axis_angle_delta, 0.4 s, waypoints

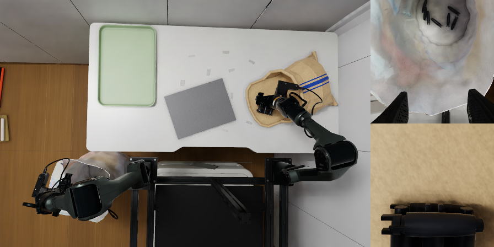R 318 -261 43, 25 -6 -97, -18 -98 1, 99. L -98 616 80, -11 10 -99, 96 -24 -13, 44. Camera 160 190 1116, 4 -6 -100, 2 -100 6

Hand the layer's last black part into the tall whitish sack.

right position: 0.0 0.0 0.0; rotation: 0.20 0.28 -0.94 0.6; gripper: 4.3
left position: 2.6 -0.7 0.5; rotation: -0.93 -0.36 -0.10 0.6; gripper: 4.4
